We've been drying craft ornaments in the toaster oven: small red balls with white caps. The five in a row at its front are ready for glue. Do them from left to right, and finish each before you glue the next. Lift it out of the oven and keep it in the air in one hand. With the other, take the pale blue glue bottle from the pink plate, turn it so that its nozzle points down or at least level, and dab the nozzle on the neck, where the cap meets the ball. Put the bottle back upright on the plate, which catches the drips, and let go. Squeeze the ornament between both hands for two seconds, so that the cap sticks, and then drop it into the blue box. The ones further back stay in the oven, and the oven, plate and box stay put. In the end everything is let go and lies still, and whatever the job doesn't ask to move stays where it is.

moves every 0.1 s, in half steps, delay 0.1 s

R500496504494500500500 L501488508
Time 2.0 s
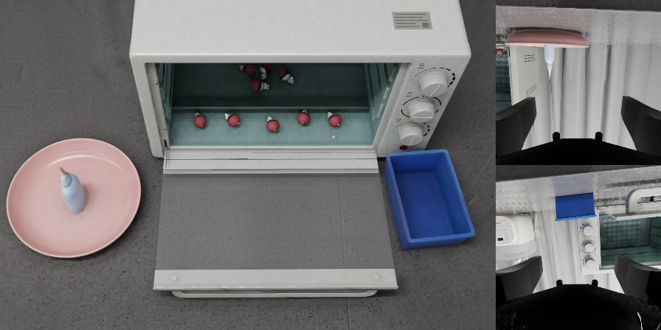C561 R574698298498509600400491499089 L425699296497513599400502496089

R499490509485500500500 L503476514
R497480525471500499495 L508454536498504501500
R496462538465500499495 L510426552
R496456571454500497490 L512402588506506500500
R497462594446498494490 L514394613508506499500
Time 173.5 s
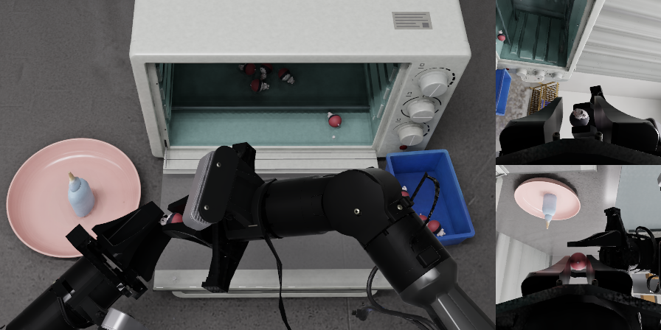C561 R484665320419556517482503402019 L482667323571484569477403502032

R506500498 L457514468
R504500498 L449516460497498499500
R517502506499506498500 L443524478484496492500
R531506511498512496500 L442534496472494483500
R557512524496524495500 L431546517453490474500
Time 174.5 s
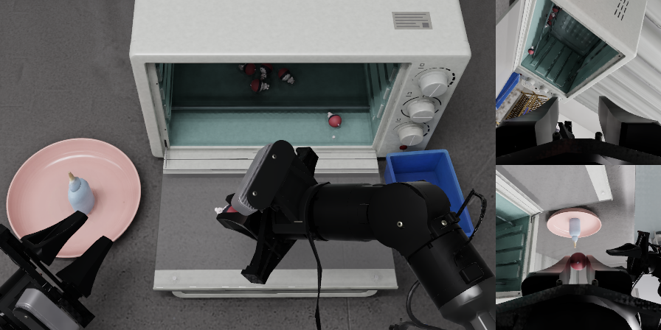C561 R505672328431563534454498411019 L458680326561503579448426542046

R643540565493560488500 L410568550424478445513
R643540565493560488500 L410568550424476445509
R645540564493560488500 L419572550429476447511
R648540565495560487500 L424578552433478447508
R649540564495560487500 L443584551447480459500
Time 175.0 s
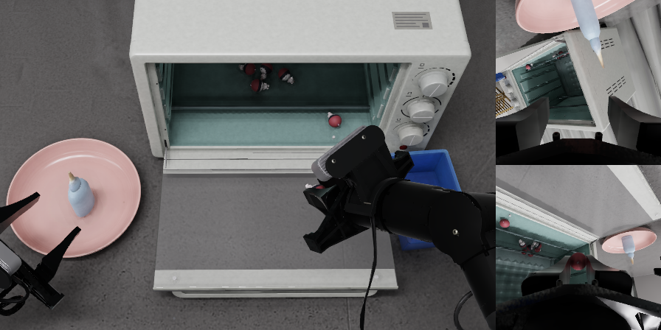C561 R529679338450570551425496434019 L444691335555521581425472559063

R651538564497560486500 L461584546459482469500
R653540563497558488500 L480568536476488484500
R653544563497556488500 L490554528489490494500
R641552559497550488500 L490532519497490499500
R630556553497544486500 L489516511501490502500
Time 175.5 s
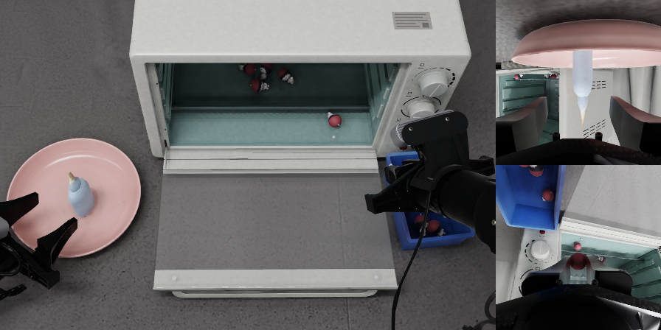C561 R560687350479575563404497471019 L440705343555530577419500558065

R596562541499530487500 L487508505501492502500
R570568530502520488500 L487506501499492503500
R542582519502508488500 L487506501499494503500
R527592513502502488500 L489506500499494503500
R520580511502500488500 L489504500499494503500
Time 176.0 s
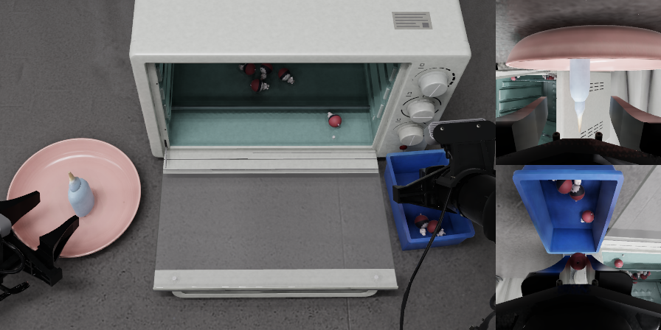C561 R570700354489577563401497486019 L439706343555530578418500557065

R517564510504498490500 L489506500500494504500
R515534511504498490519 L489506500500494504500
R515514509504498490519 L489504500502494504500
R514504507504498490512 L489504500501494502500
R513504505503498490500 L489504500501494502500
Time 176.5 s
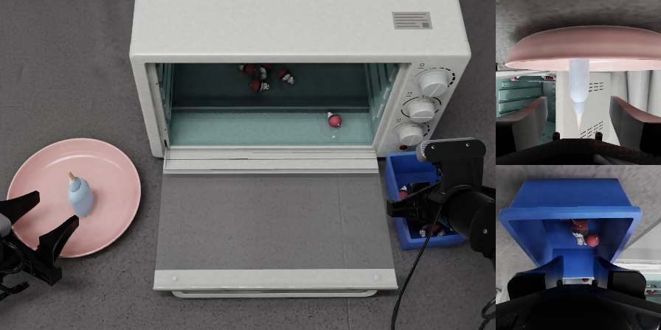C561 R571710354489577563401497487037 L439706343555530578418500557065

R513504505503496490500 L489504500501494502500
R513502505503496490500 L489504500501494502500
R513504505503496490500 L489504500501494502500
R515504505503498490500 L491502499501494502500
R515504505503498490500 L491504499499494503500
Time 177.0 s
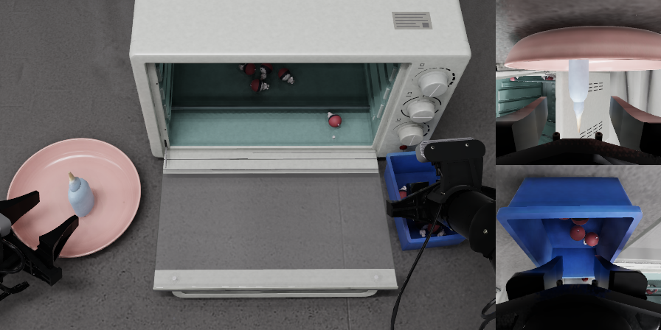C561 R570710354489576564401497486038 L439706343554530579418500557065

R515504505503498490500 L493504499
R515504505503498490500 L494504496
R515502505503498490500 L496502495
R515502505502498488500 L497502497
R515502505502498488500 L497502497
R515502505503498490500 L497502497
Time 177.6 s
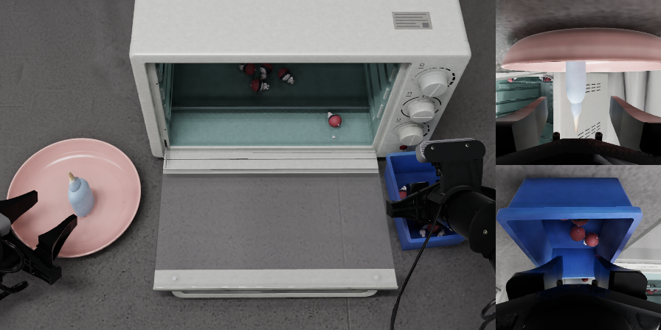C561 R570710354489576564401497486038 L439706344553531579417500556065

R513502505503498490500 L497502497
R513502505503498490500 L497502497
R513502505503498490500 L497500497
R513502505503496490500
R513502505503496490500
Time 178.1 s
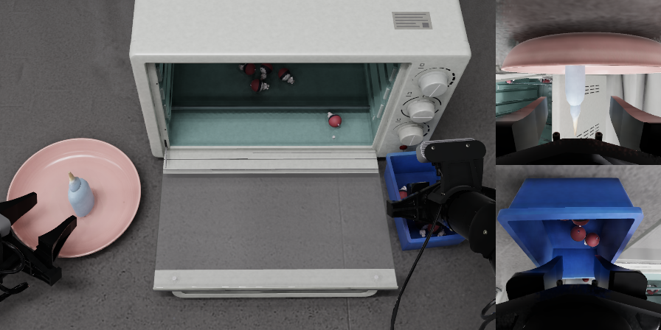C561 R571710354489576564401498486038 L438707343552532579417500555065

R512502504501498491500
R512502504501498491500
R512504504501498493500
R510502504501498493500
R510502504501498493500
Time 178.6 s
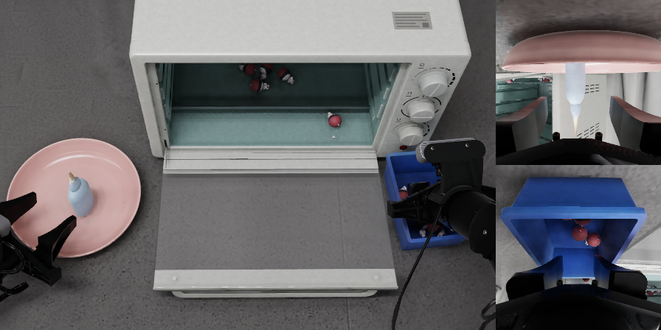C561 R571710354490576564401499486038 L438707343552531579417500555065

R510502503500500494500
R510502503500500494500
R510486503500500494500
R510468503501498493500
R508442503502498495500
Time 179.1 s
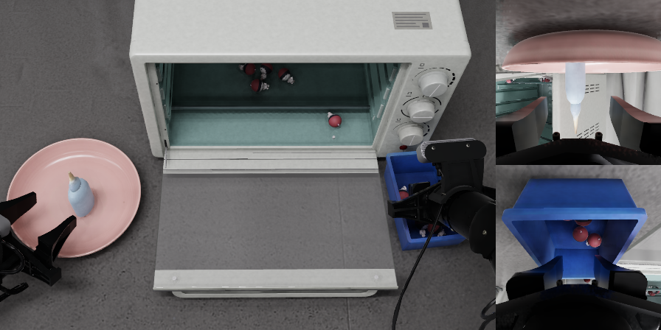C561 R571710354490577563401499487038 L438706343552531579417500555065

R509418505504498494500
R501422508503500492500
R495438509503502490500
R475460512500506489500
R459472517502510488500
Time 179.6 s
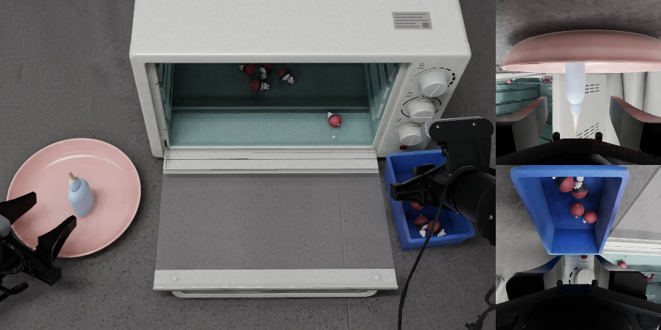C561 R569699355491577563401499487038 L438706343552531579417500555065

R445482525505516487505
R437492530507520486505
R434494533514522486505
R437490536520524485500
R441486541527524487500
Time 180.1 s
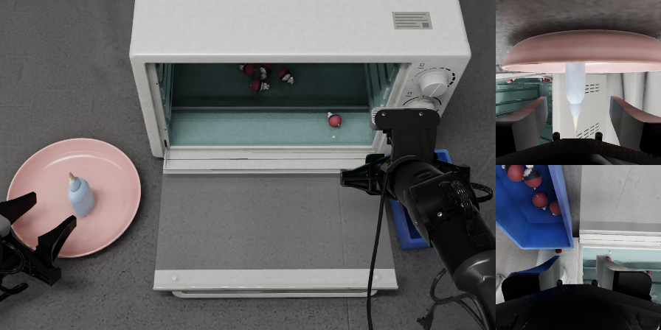C561 R553699359504576565400504501045 L438706343552531579417500555065

R445484544532524489500
R451484550538522493500
R457484554543520493500
R473492565539516495500
R483498574536510494500
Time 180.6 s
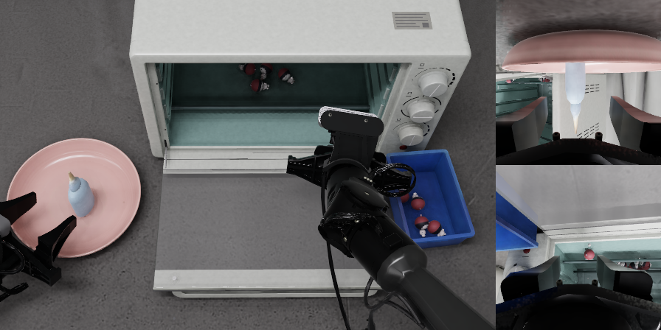C561 R541703365514565574402501518045 L438706343552531579417500555065

R498494570529504492500
R509490559521502489500
R517472541518500486500
R524462527516500485500
R525454520515502483500
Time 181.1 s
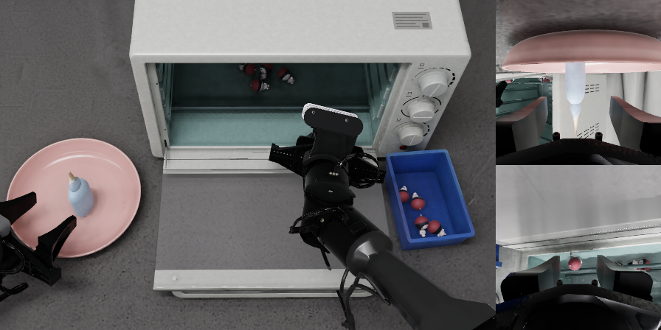C561 R536710375514559579402496520045 L438706343552531579417500555065

R524454516515502483500
R526454515513502484500
R525456514513502484500
R525454514513502484500
R525456514513502484500
R525456514513502484500
R525456514513502484500
R525456514513502484500
R525456514513502484500
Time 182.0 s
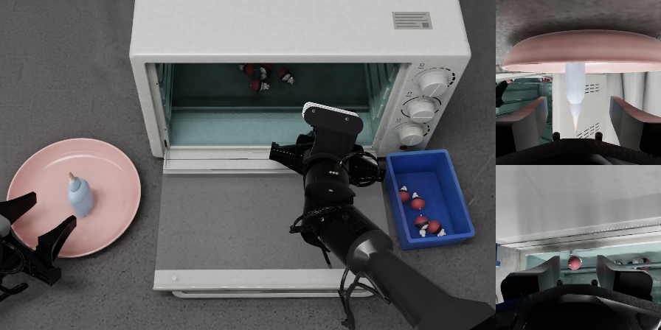C561 R536710375514559580402496520045 L438706343552531579417500555065

R524460512512502487500
R519466510511502489500
R513474505508500493500
R508480503506500493500
R508482503505500496500
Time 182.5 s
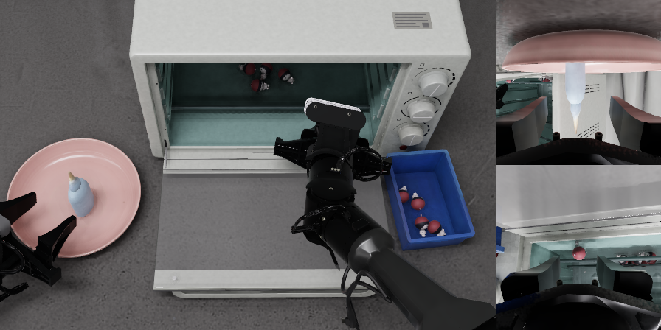C561 R539707376516556582402500520045 L438706343552531579417500555065

R507482501505500496500
R507482501505500496500
R505482502505500496500
R505484502505500496500
R505484502505500496500
R505484502505500496500
R505484502504500494500
R505484502504500494500
R505486502
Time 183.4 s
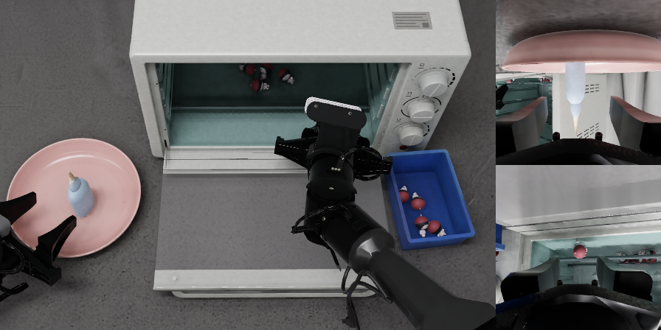C561 R539706377517555582402500520045 L438706343552531579417500555065

R504488500
R503488501
R503490501
R503492501
R503492501
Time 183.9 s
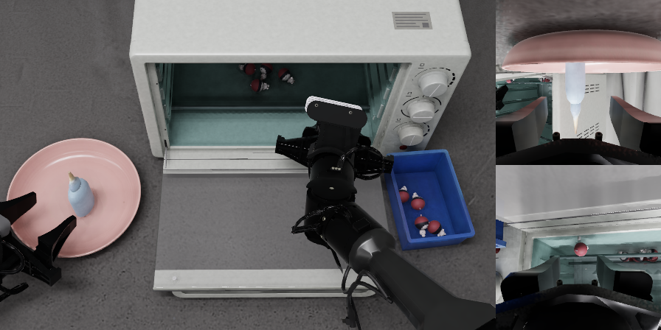C561 R539705377517554582402500521045 L438706343552531579417500555065

R502492499
R502492499
R502494499
R500496500
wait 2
R500506511500500500500 L512502513502502499500
R498514522499498503500 L522506528
R501524534497498503500 L533510545504504498500
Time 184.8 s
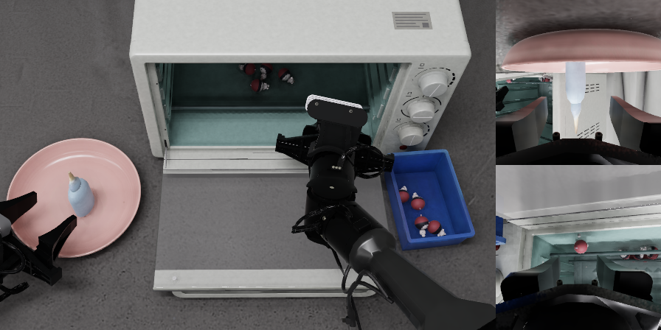C561 R539705378518553583402500521045 L439706344552531579417499555065

R501536540495498504500 L539512558
R500536537 L535510555
R498532531 L530508546504502500500
R497522525 L523504534
R497516519 L517502526
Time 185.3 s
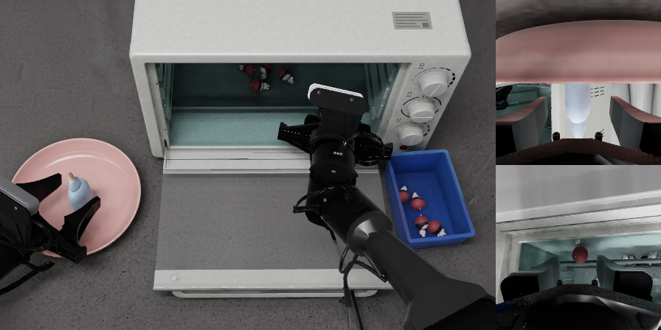C561 R540709385517554582402499521045 L446709353554530579417499556065

R497514510 L511498517502500499495
R497516503 L507496512502502499495
R496514500497498503495 L506494509503502501490
R496514500497498503495 L505494507503502501490
R497512499497498503490 L506494504503502501490
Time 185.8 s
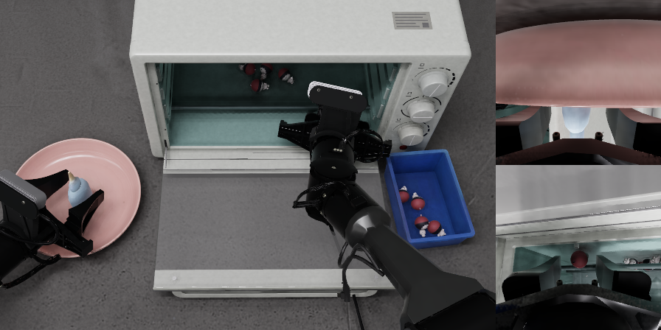C561 R541711386517555582402499521042 L447710355553530579417499556055

R497512499497498503490 L506492504502502499490
R497512499497498503490 L506492504504502498490
R497512499497498503490 L506492504504502498490
R497512497497498503490 L506492504503504501490
R497512497497498503490 L508494503503504501490
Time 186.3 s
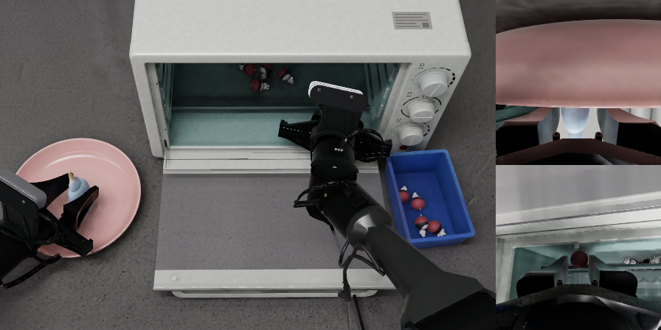C561 R541711386517555582402499521023 L446710355553530580417499555037

R497512497497498503490 L507494501502504499490
R497512497496498502490 L507494501502504499490
R497512497496500502495 L508494503502504499490
R497512497496500502495 L507494501503504501490
R497512497496500502495 L507494501503504501495
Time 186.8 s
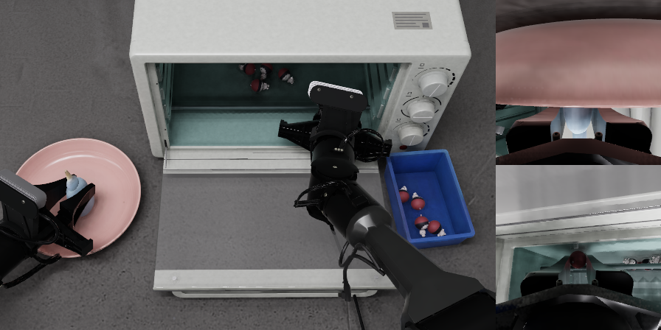C561 R540711386516555582402499520020 L446710355553530580417499555025

R497512497498500501505 L508494503502504499495
R497510497 L507494501502504499495
R497512497 L507494501502504499505
R497512497 L507494501
R497512497 L508494503
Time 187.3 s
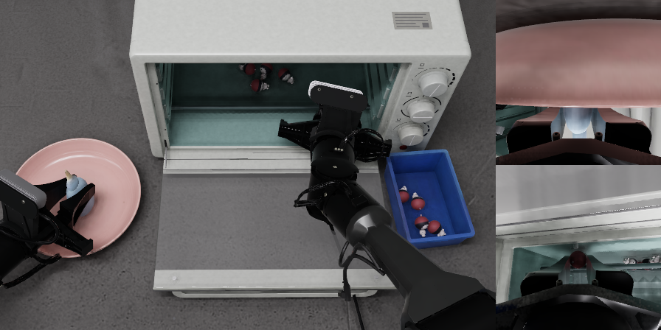C561 R540711387516555582402498521020 L446710355553530580417499555025

R497512497 L508494503
R498512496 L507494501
R497510497 L507494501
R498510496 L507494501
R498510496 L507494501
R497510497 L507494501
R498510496 L507494501
R498510496 L507494501
R498510496 L507494501
R495498487 L507494501
R494486479 L507494501
R487474451 L504496500
R483462427 L504496500
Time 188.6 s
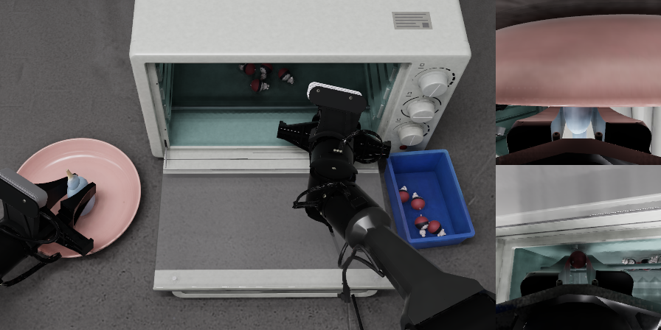C561 R540710384516556581402499520020 L447710355553530579417498556025

R464450407492490501500 L502478499
R445446397485480500500 L502460499
R428448404477466501500 L502426499503500501500
R422454415474458500500 L499400498
R419458427475450502500 L508392493524506521500
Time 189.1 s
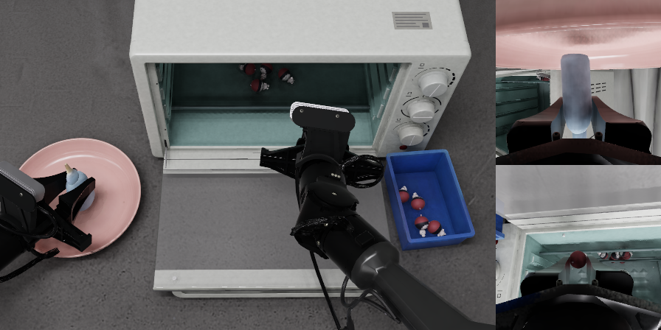C561 R531700367508562578400500510020 L447704355554530579418498557025

R414454438479444506500 L514398488542512539500
R408448445485436510500 L523408482563516559500
R405446448491434515500 L525412481575516569500
R405444452498432520500 L525414481581512573500
R406440454504432524500 L525416481585510571500
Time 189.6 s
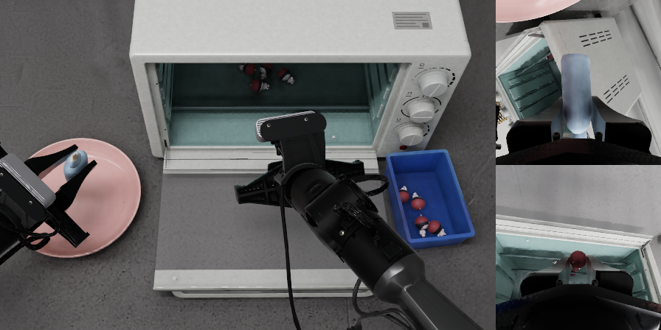C561 R517693352480575562404498472020 L452684352557519580434453559025

R406436456511432528500 L526418479584506569500
R405432459515434533500 L526416479586504569500
R408430460521438537500 L528416478585500567500
R408430460523442540500 L526416479587498566500
R411432456526446543500 L526416479587494564500
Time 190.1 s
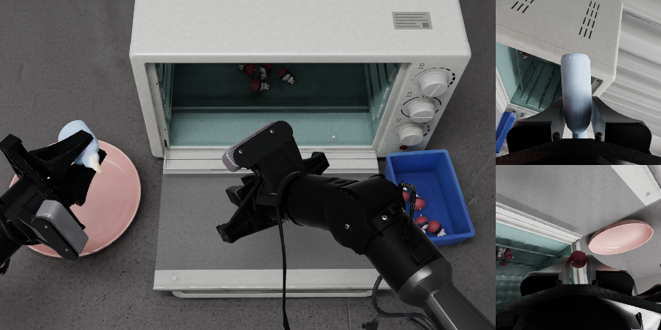C561 R501684339444570545430489429020 L459668348561500580479404516025

R413436456526450548500 L526416479588490563500
R415438457527458550500 L526414479587486560500
R419438460527464551500 L524412479586484558500
R430440466524474548500 L520422481575484547500
R438444469521480546500 L518434482566484540500
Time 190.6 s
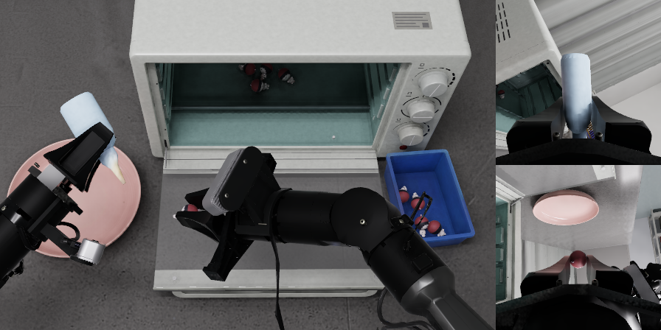C561 R485675328416546528466494406020 L467654344564482575526413458025

R450452479513488538500 L514462481547486524500
R462460487507494532500 L510482481529490512500
R476470499497502525500 L507506480513494501500
R485480506491506521500 L506522478503496497500
R489484511488506518500 L501518487500496496500
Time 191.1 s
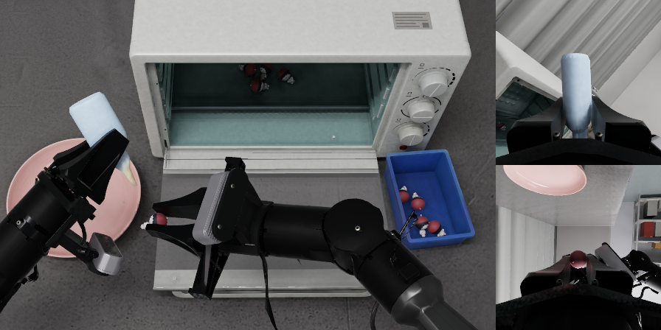C561 R478670323408531523477504403020 L471650339565474572542434438025

R491484510488506518500 L495506493500496494500
R491484510487506516500 L493496499500498494500
R491484510487506516500 L494494500500498494500
R491486510487506516500 L494494500500498494500
R491486510487506516500 L494496500500498494500
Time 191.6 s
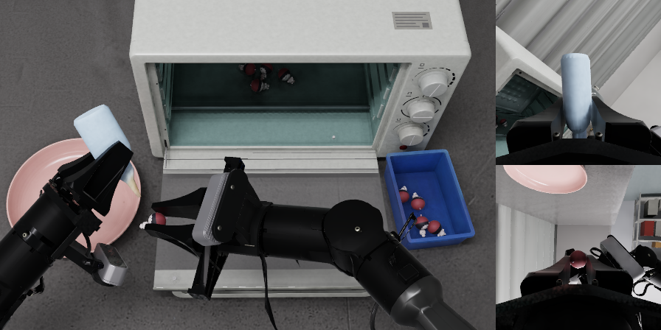C561 R478670323407530523477505403020 L472651338564474572543434438025

R491486510487506516500 L494496500500498494500
R491486510485508517500 L496496500500498494500
R493486509485508517500 L496496502500500494500
R493486509486506514500 L494496502500500494500
R493486509488506513500 L494496502500498494500
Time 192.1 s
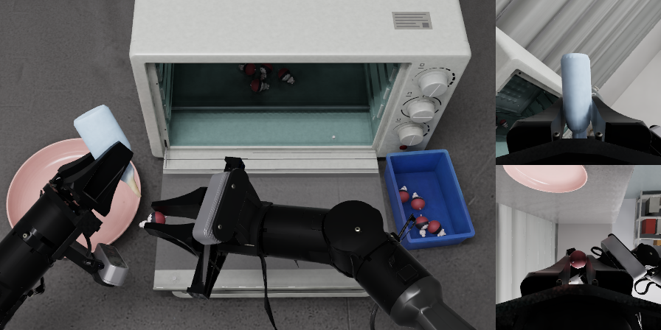C561 R478669323407529524476504403020 L472651337564473572543435438025

R492486507488504513500 L494496502498498494500
R492486507488504513500 L493498503498498494500
R492486507488504513500 L493498503498498494500
R492486507488504513500 L493498503498498494500
R492486507488504513500 L493498503498498494500
R492486507488504513500 L494498502498498494500
R492486507488504513500 L493498503498498494500
R494486507489504511500 L494498502
R496488506493504509500 L494500502
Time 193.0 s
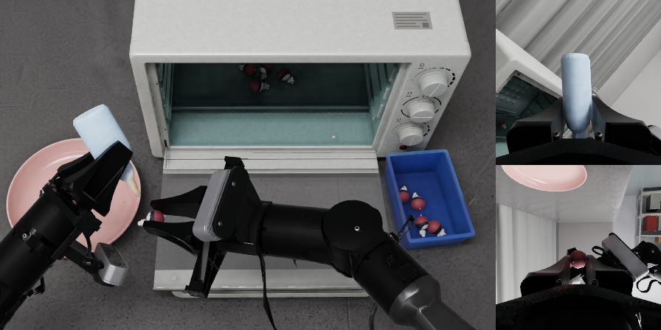C561 R478669323407528524476501403020 L472651337564473572543435438025

R497490503496502506500 L494500502
R499492503496502506500 L494500502
R499492503496502506500 L494498502
R499492503 L494498502
R499494503 L496498502
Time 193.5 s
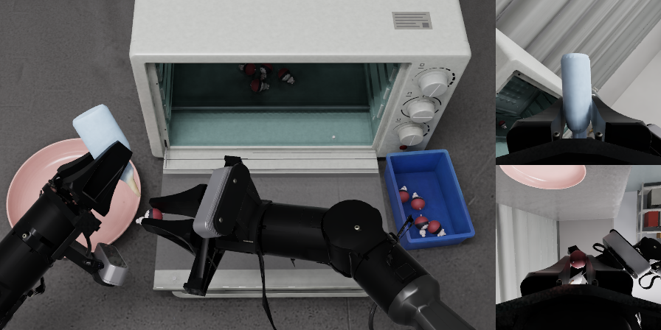C561 R477668324406526524475499403020 L472651338564473572542434438025

R499496503
R499496503
R499496503 L500514496
R499496503 L504528490
R499496503 L510536487
